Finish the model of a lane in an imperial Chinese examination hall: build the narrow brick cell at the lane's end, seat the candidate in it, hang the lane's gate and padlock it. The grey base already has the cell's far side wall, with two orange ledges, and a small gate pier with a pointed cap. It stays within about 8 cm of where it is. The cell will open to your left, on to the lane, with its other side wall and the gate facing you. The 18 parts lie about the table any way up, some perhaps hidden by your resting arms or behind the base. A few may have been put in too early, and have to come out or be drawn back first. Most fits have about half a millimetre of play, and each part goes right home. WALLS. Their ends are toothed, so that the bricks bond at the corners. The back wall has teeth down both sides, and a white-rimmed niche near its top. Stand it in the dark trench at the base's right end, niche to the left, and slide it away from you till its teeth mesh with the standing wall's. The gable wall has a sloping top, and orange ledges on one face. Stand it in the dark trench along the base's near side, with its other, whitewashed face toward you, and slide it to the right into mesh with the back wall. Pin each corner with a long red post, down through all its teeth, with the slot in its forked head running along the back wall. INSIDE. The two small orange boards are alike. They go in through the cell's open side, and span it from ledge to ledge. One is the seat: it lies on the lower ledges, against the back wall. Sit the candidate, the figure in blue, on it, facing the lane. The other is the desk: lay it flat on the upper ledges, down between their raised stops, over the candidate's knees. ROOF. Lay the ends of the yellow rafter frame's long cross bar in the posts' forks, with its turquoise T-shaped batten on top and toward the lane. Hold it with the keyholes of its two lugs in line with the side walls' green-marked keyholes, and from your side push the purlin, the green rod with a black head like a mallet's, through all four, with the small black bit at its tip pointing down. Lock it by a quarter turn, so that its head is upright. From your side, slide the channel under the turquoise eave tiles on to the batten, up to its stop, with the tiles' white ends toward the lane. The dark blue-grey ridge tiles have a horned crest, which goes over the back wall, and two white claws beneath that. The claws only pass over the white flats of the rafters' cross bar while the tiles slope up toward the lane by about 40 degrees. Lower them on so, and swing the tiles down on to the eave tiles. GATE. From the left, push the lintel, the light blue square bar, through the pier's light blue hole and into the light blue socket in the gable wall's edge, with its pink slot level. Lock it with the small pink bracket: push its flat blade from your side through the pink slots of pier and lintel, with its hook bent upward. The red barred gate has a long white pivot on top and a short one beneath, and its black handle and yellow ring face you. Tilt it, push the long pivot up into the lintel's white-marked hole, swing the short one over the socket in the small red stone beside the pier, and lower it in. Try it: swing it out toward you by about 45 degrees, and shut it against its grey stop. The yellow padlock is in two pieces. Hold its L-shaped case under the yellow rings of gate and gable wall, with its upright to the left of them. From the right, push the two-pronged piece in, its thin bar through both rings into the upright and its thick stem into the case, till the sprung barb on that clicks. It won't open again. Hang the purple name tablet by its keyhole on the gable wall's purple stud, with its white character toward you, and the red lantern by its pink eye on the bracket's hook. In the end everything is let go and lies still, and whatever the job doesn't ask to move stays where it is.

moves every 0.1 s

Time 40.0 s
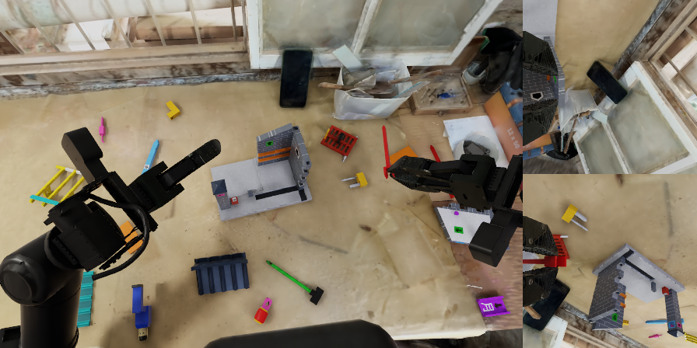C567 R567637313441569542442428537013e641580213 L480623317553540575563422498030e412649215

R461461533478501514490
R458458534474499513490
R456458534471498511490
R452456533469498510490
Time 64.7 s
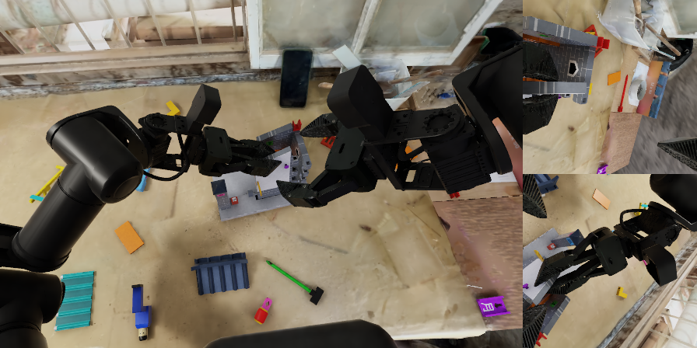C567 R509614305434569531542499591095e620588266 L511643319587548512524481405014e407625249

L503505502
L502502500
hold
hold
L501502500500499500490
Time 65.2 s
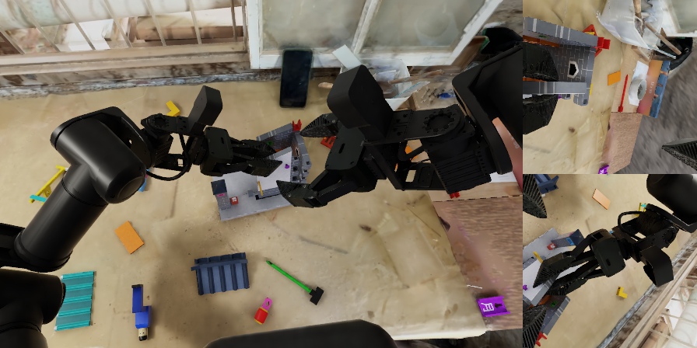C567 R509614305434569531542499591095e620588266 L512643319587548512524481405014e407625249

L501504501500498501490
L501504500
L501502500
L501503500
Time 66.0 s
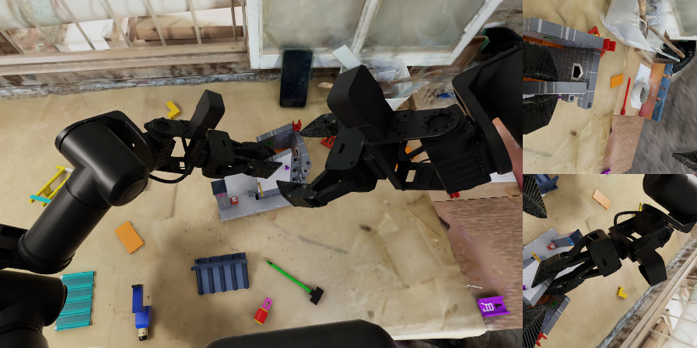C567 R509614305434569531542499591095e620588266 L512646320586549513525481405014e408626249

L500500503
L501499499502500500490
L502499496505500501490
L501499494507500502490
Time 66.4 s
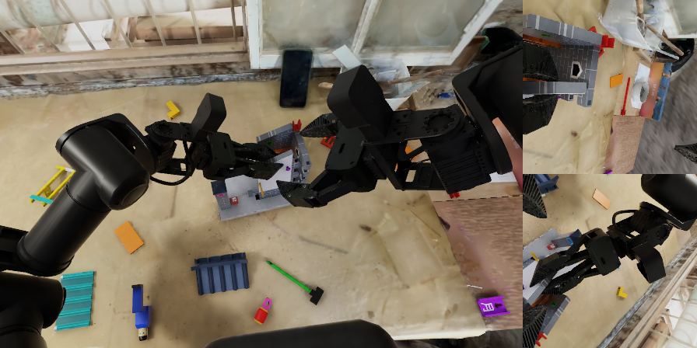C567 R509614305434569531542499591095e620588266 L512646318586549515525485404014e407627248

L501499493507500502490
L501500493507500502490
L501500493507500502490
L501500493507500501490
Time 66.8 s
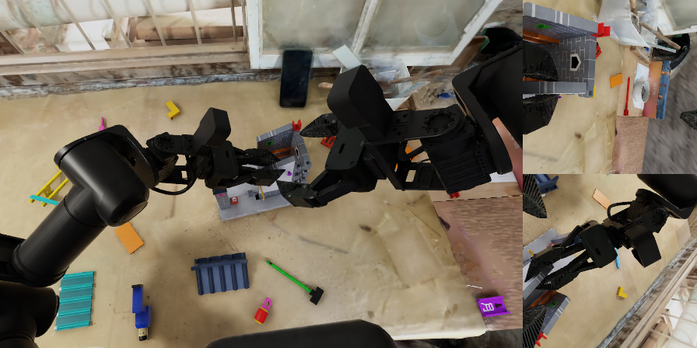C567 R509614305434569531542499591095e620588266 L513646315585550519525496403014e405627245

L501500493507500501490
L500502496504499501490
L500503498
L501502500
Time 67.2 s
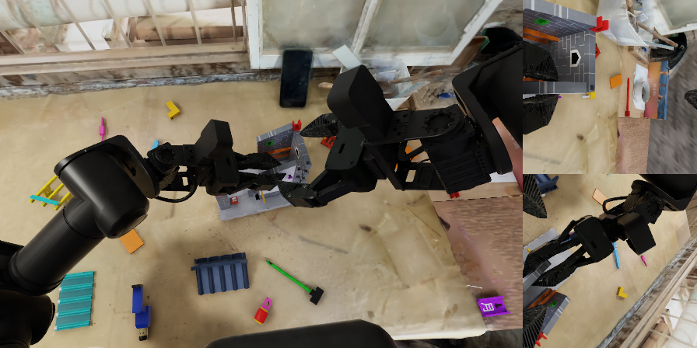C567 R509614305434569531542499591095e620588266 L514646314584549522525500403014e403628243

L503500501
L503500501
hold
hold
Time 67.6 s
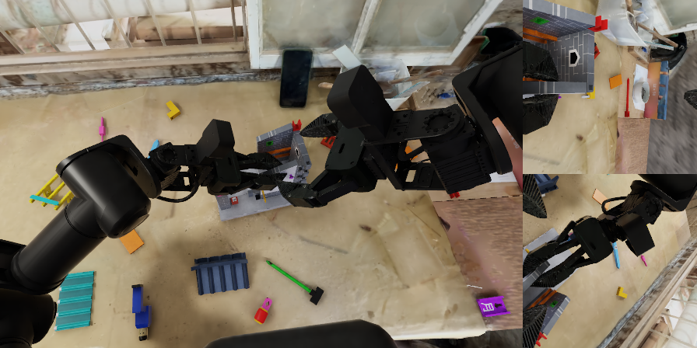C567 R509614305434569531542499591095e620588266 L514646314584549522525500403014e404628243

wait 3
L502500500
L504500501
L507500501
L508500502
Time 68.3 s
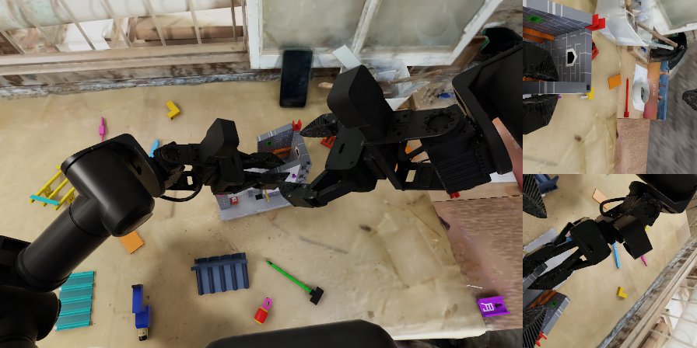C567 R509614305434569531542499591095e620588266 L516646315584550522526500403014e405628244

L508500502501500499490
L507500501
L504500501
L501500500
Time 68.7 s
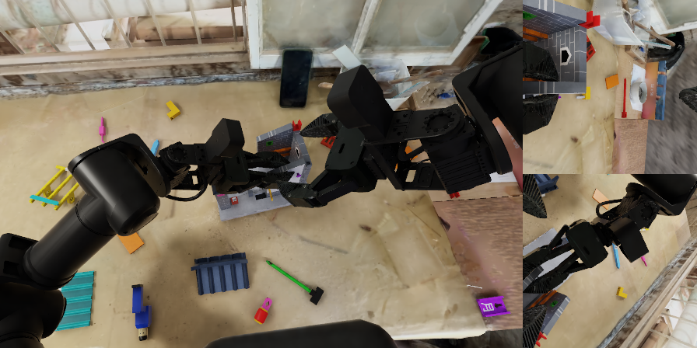C567 R509614305434569531542499591095e620588266 L518646315584549523526501403014e407629245

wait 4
L500501500500500501514
L500501500500500501512
L500500500500500500510
L500499500500500500505
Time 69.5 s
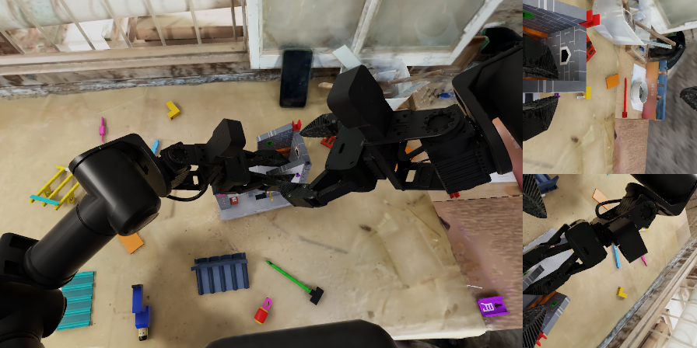C567 R509614305434569531542499591095e620588266 L518646315584549523526501403024e407629245

hold
hold
hold
L497498500
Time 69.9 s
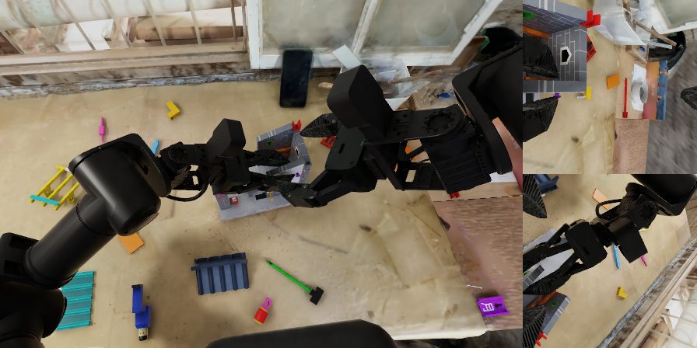C567 R509614305434569531542499591095e620588266 L518646315584549523526501403025e407629245

L494496499
L490495498
L488494498
L485493497
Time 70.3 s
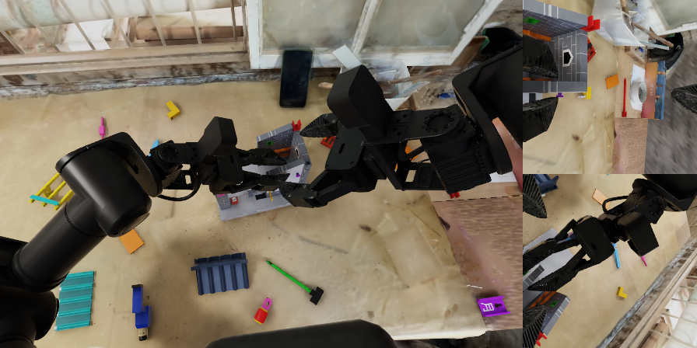C567 R509614305434569531542499591095e620588266 L515643314584549523525501403025e404627244

L483492496
L486494497
L490497498
L495499499
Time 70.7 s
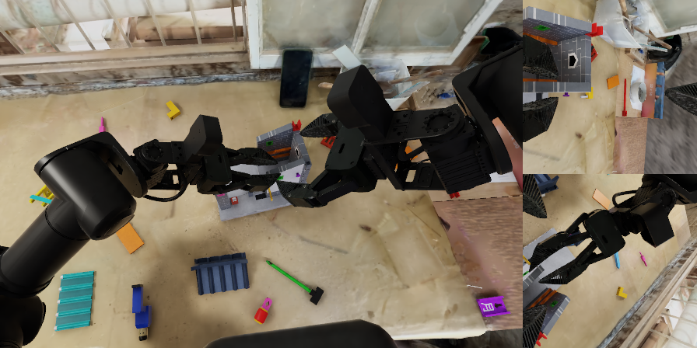C567 R509614305434569531542499591095e620588266 L510641313584549523526501403025e401626242

L498500500
hold
hold
R503503502499501500460
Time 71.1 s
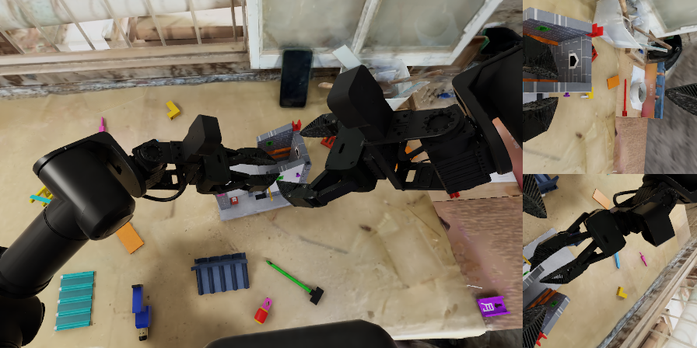C567 R509614305434569531542499591093e621588265 L510641313584549523526501403025e401625241

R507505504498502500460
R520510509497507499460
R531514513496511498460
R545521516495514499474
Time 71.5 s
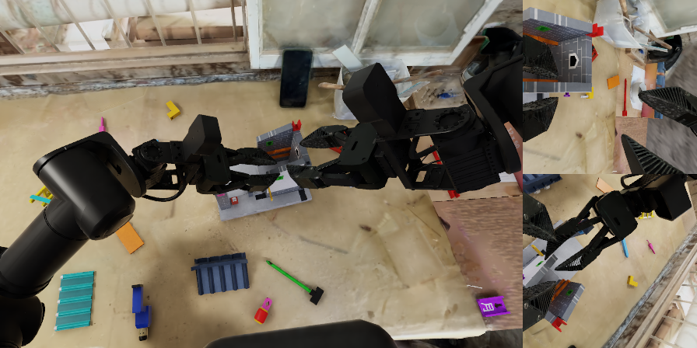C567 R518618309438571534551503586045e625589260 L510641313584549523526501403025e401625241

R554526516494516499484
R560531513494516499493
R560532510495515500500
R561534508495514500500
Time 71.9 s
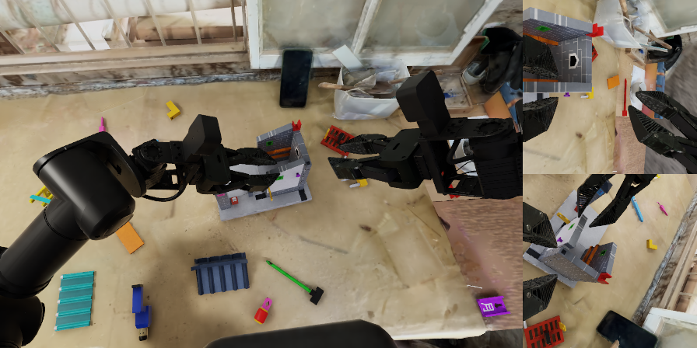C567 R540629315446573541567508574034e635588243 L510641313584549523526501403025e401625241

R562537505495513500500
R561538504496511499500
R562540502496510498500
R561539501496510497500
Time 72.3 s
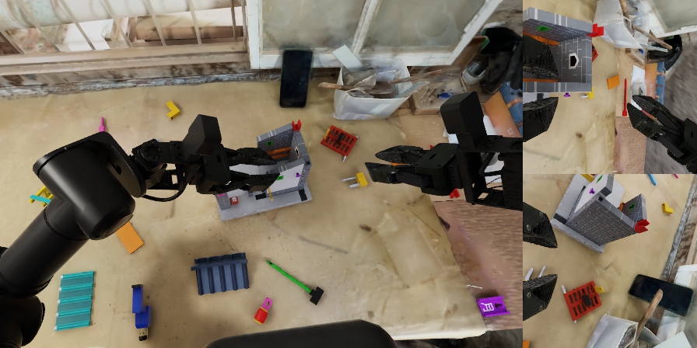C567 R563643318452575545577511563034e641581226 L510641313584549523526501403025e401625241

R562539501497510496500
R561536500497510495500
R561536498497510495500
R561532497497511495500e498481487
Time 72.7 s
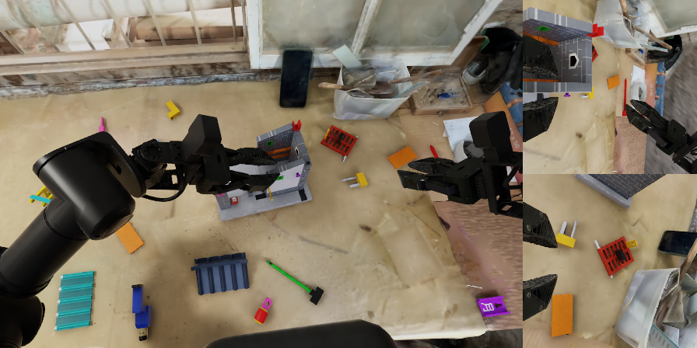C567 R586656320463579549585507552034e641575218 L510641313584549523526501403025e401625241

R563532493496513495500e497481490
R564530488495514494500
R564528484494515494500
R557520483494515495500
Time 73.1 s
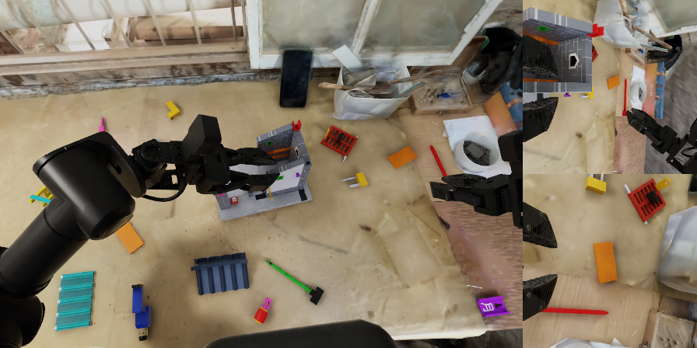C567 R610667316478584550594504534034e640569214 L510641313584549523526501403025e401625241

R551516482494514496500
R540510483495511497500
R533508484496510497500
R522505489498507498500
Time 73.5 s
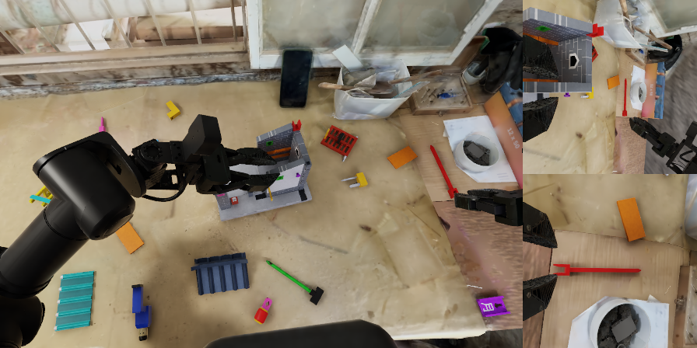C567 R625671310489588547598502520034e640567211 L510641313584549523526501403025e401625241

R514503493499504499500
R507500497
R504500499
hold
